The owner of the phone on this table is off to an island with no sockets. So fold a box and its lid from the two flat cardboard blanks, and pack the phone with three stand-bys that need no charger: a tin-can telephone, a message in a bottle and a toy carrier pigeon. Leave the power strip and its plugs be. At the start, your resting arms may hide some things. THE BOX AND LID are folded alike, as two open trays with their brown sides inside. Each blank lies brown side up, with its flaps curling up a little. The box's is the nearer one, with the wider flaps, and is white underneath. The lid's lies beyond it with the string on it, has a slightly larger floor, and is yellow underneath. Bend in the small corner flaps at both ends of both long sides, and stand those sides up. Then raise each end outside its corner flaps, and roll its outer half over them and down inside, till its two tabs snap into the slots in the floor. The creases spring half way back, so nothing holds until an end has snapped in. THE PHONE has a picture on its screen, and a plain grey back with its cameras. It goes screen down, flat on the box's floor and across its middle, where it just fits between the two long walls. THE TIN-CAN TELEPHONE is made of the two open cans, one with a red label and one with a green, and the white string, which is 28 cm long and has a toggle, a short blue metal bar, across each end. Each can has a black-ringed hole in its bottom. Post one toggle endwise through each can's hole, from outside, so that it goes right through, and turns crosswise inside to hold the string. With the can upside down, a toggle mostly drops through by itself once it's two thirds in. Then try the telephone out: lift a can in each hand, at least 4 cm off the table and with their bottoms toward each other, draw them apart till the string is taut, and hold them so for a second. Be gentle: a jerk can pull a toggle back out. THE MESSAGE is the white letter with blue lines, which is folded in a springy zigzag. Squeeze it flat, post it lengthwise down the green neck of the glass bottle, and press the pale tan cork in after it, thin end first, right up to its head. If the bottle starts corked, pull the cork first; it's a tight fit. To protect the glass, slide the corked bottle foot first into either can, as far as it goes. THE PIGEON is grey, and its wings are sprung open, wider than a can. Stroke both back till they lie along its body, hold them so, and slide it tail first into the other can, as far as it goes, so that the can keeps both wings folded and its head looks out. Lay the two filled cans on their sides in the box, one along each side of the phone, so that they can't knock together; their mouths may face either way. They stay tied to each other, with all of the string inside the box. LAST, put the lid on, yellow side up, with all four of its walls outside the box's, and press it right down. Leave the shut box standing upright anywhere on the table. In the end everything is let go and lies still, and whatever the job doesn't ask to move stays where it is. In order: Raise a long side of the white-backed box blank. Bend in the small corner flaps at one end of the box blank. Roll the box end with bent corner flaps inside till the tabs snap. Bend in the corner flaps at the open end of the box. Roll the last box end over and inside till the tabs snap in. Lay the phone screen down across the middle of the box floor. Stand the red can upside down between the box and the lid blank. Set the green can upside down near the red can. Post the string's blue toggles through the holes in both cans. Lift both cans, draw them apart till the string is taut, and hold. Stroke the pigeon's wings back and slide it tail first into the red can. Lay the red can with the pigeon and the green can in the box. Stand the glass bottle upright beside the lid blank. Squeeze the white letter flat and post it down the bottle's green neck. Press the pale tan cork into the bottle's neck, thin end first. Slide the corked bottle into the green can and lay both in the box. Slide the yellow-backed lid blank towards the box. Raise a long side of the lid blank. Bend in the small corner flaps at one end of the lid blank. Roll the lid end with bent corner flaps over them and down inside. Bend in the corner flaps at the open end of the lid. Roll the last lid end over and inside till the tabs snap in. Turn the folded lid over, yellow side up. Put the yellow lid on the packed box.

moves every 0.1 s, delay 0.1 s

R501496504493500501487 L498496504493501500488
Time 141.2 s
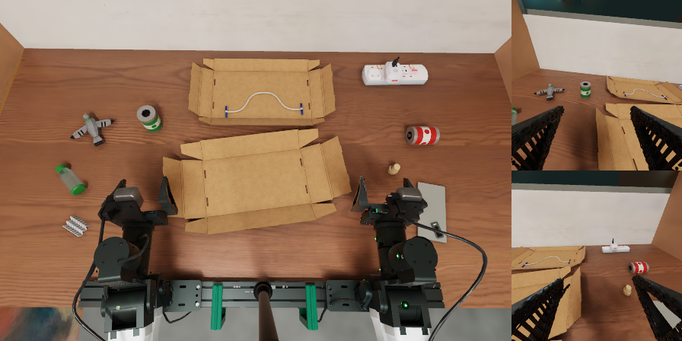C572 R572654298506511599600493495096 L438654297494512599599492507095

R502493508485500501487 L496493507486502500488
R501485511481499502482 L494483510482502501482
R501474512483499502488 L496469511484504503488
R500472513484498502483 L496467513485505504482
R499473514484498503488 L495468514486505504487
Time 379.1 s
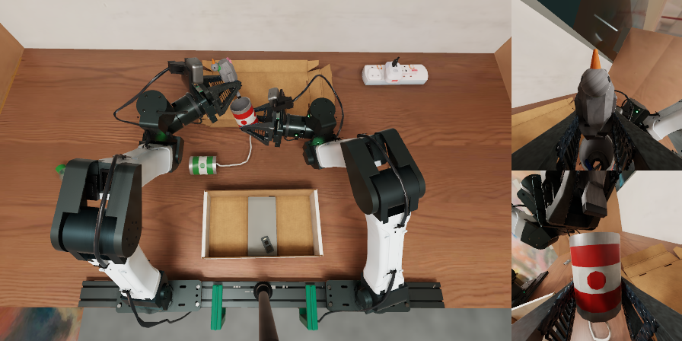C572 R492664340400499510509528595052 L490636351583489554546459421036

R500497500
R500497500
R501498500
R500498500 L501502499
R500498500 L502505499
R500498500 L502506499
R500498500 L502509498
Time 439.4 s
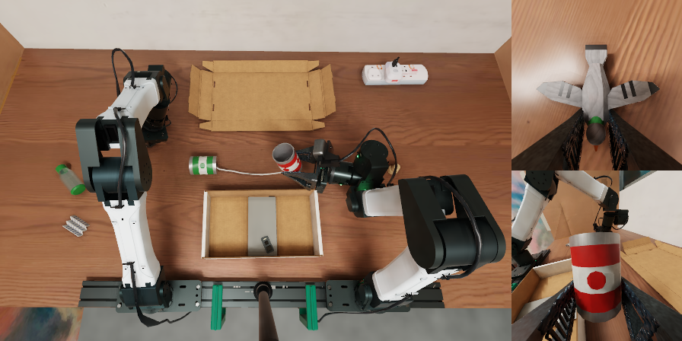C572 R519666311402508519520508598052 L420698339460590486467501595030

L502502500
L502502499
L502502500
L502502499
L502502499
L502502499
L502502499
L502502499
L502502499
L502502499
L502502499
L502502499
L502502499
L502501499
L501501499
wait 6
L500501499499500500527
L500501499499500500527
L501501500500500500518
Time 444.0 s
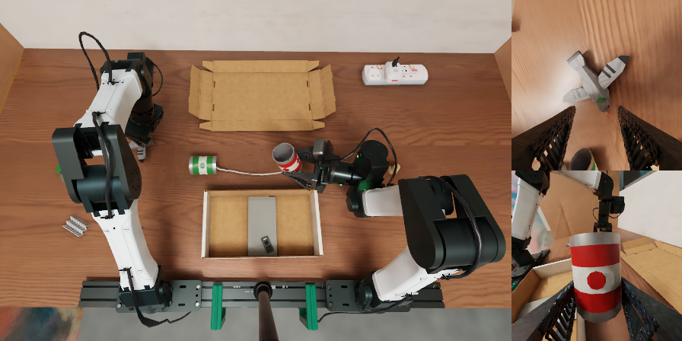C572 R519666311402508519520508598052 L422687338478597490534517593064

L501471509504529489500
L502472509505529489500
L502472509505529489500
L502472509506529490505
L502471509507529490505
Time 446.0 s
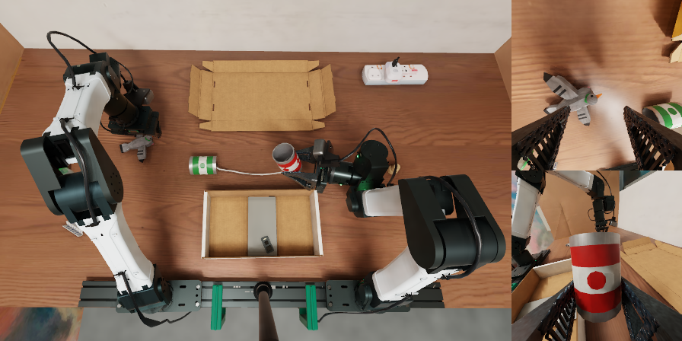C572 R519666311402508519520508598052 L424685340516599502597484483077

L505477504516529493500
L504478504517529493505
L504478504518529493505
L504479504518529493500
L505478504518529493500
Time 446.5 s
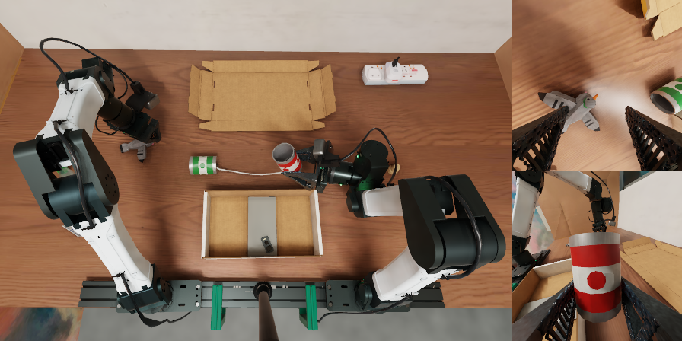C572 R519666311402508519520508598052 L425686340524597506587481454081

L505478505519528494500
L505479505519528494500
L505481504520528494505
L505481504520528494505
L505483503520527495500
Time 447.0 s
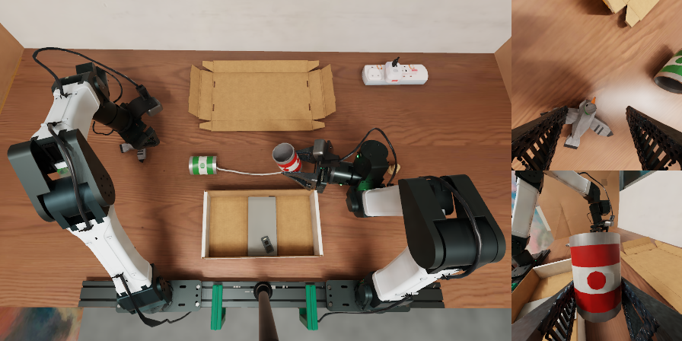C572 R519666311402508519520508598052 L426687340534593511563486424085

L505484505521526495500
L505483504518520495500
L505483504518519495500
L504484504518519496500
L504484504516516496500
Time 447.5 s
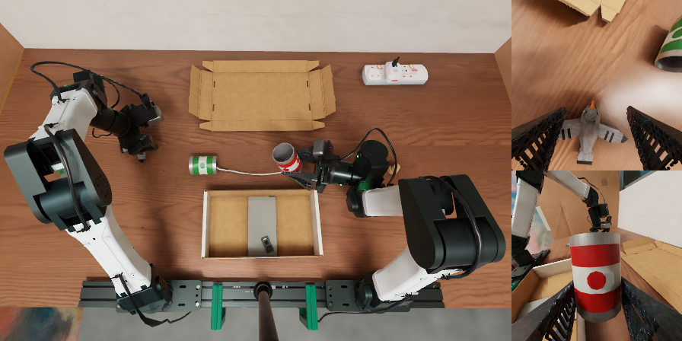C572 R519666311402508519520508598052 L426690340540590515541497409085

L503481504513511496500
L503480505511507496500
L503481504509504497500
L502481504508502497500
L502481503507501497500
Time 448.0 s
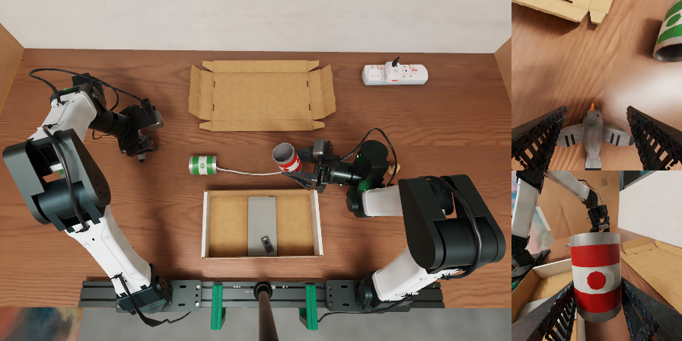C572 R519666311402508519520508598052 L427690340543589516533501406085

L502480504507501497500
L502479504507501497500
L502479504507501497500
L502479504507501497500
L502479504507501497500
L502479504507501497500
L501481504506500497500
L501486503504500498500
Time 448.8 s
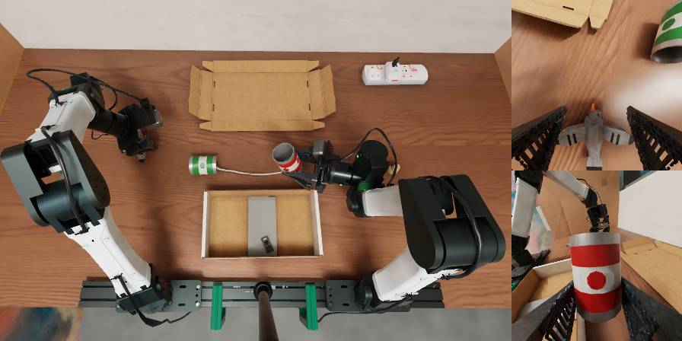C572 R519666311402508519520508598052 L427687341544588520532505405085

L501494501
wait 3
L499503500
L498507501499499499500
L497510501
L497514501497499499500
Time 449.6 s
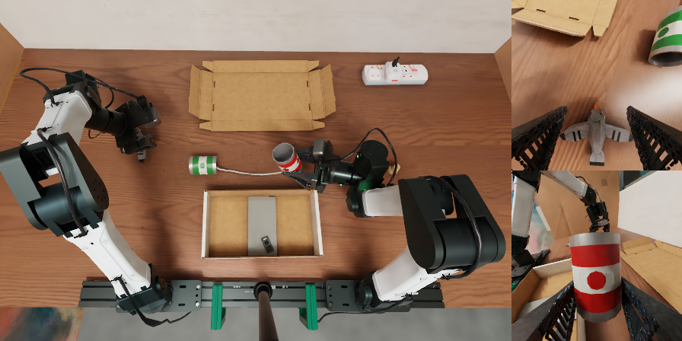C572 R519666311402508519520508598052 L427685341545587521532507406085

L497518501497499499500
L497522502496499498500
L497526501495499498500
L497528501495499498500
L497525502496499499500
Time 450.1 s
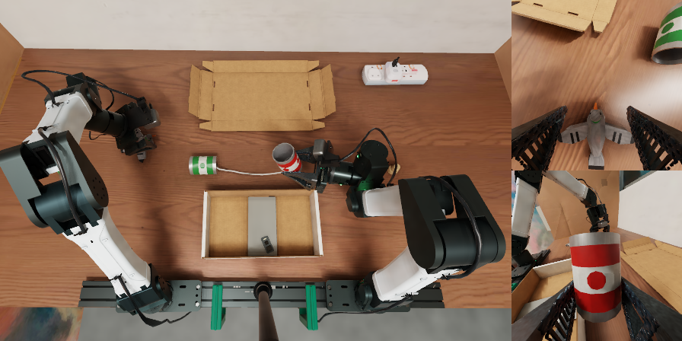C572 R519666311402508519520508598052 L426688341546587520533505406085

L498524503496499499500
L498524502496499498500
L498526501496499498500
L498525502496499499500
L498525502496500499500
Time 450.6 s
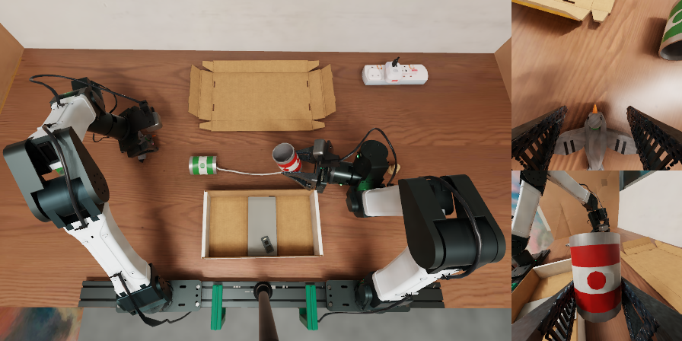C572 R519666311402508519520508598052 L426693341546587518533502406085

L495522500496500500500
L491518499496499501500
L491513501
L489512501498500502500
L488512501498500503500
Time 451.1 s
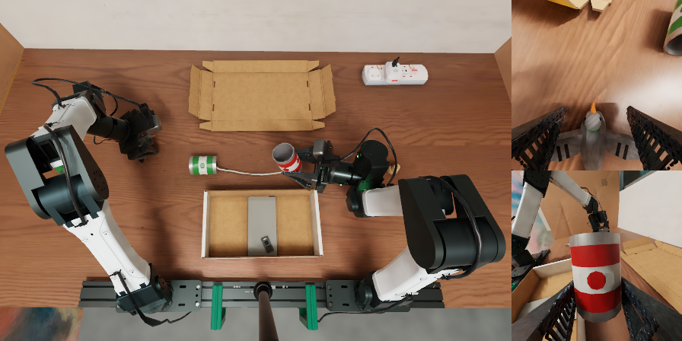C572 R519666311402508519520508598052 L425696340547587517534501406085

L488513500497500504500
L487513499497500504500
L487513499497500504500
L487513499496500504500
L489513499496500503500
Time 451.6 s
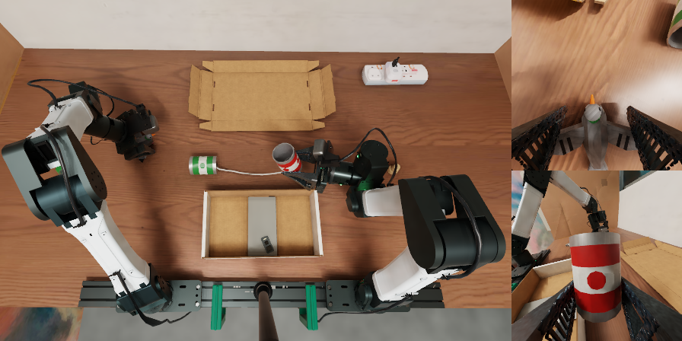C572 R519666311402508519520508598052 L423696340545587518533502406085

L491513499496500503500
L493514499496500502500
L494514499496500502500
L494514499496500502500
L494515499496500502500
L494514499496500502500
L494514499496500502500
L494514499496500502500
L494514499496500502500
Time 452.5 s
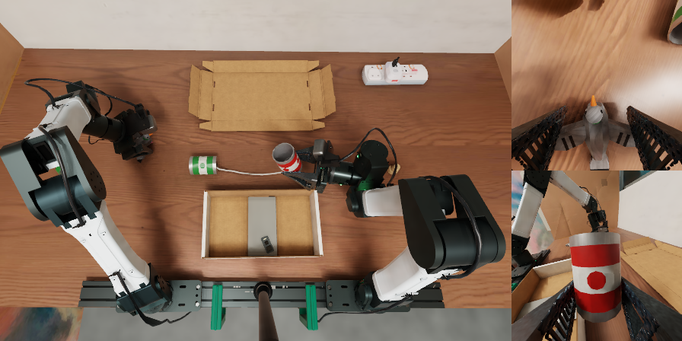C572 R519666311402508519520508598052 L422695340544588517533502406085

L494514499496500502500
L495513499497500501500
L497509499
L499505499
L500503500
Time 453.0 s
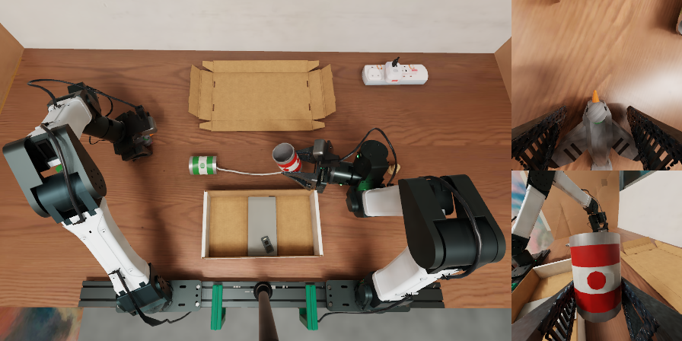C572 R519666311402508519520508598052 L420698340543589515533500406085

L500503500
L500503500
L500503500
L500503500
L500503500
L500503499
L500503499
L500503499
L500503499
L500503499
L499503498499500501491
L497503497499500501491
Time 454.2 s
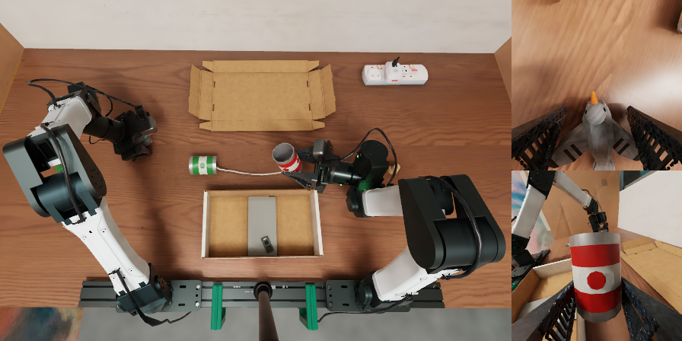C572 R519666311402508519520508598052 L420698340543589515533500406082

L495503496498500501488
L493502495498500501492
L492503495498500502488
L492503494498500503492
L492503494498500503488
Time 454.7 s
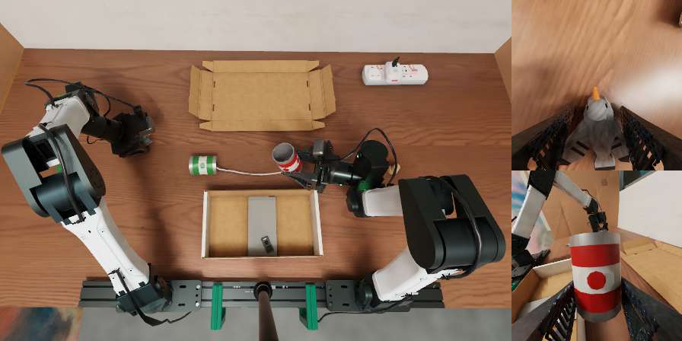C572 R519666311402508519520508598052 L418698340542590515532501405064

L491502494497499504492
L489502493496499506483
L488502493496499508486
L490502493496499507493
L491502492494499512500
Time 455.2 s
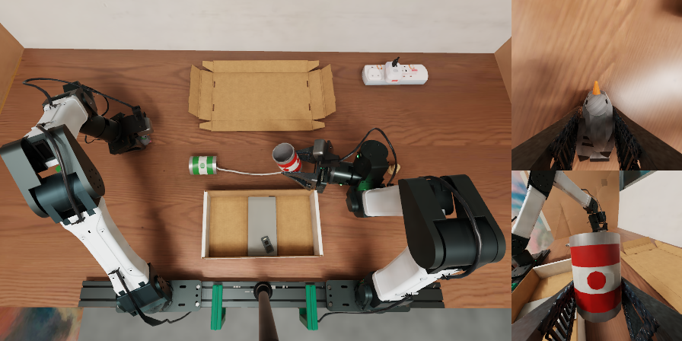C572 R519666311402508519520508598052 L416698340539591514532501405042

L489502492492499518500
L487502491490499524500
L484502490489498528500
L483502490489497529500
L482502489489496530500
